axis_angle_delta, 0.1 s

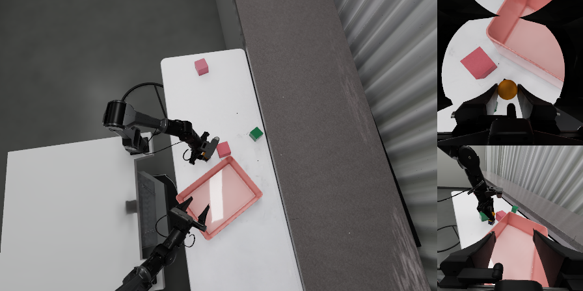R 269 -38 214, 63 72 -30, 78 -57 26, 71. L 318 186 97, 31 -25 -92, -54 -84 5, 38. Camera 340 -108 1255, 4 27 -96, 99 -13 0

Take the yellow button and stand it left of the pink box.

right position: 0.0 0.0 0.0; rotation: 0.79 0.58 -0.19 0.2; gripper: 7.2
left position: 0.0 0.3 -0.4; rotation: 0.77 -0.21 -0.60 2.4; gripper: 0.0
